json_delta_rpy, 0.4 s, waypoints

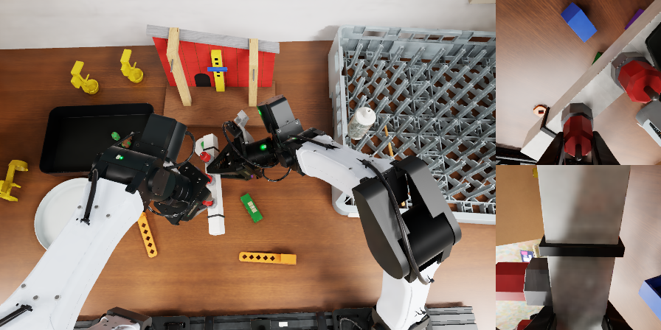R 327 90 104, -17 91 -38, 2 -38 -92, 24. L 249 106 146, 5 -39 -92, 72 -62 30, 18. Camera 70 27 792, 36 -1 -93, -4 -100 0

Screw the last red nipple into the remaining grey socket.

{"right": {"position": {"x": -1.6, "y": 0.8, "z": -0.6}, "rotation": {"roll": 0.1, "pitch": -1.0, "yaw": 0.6}, "grip": 0.13}, "left": {"position": {"x": -0.7, "y": -0.3, "z": -5.7}, "rotation": {"roll": 11.0, "pitch": -16.6, "yaw": -49.5}, "grip": 0.04}}
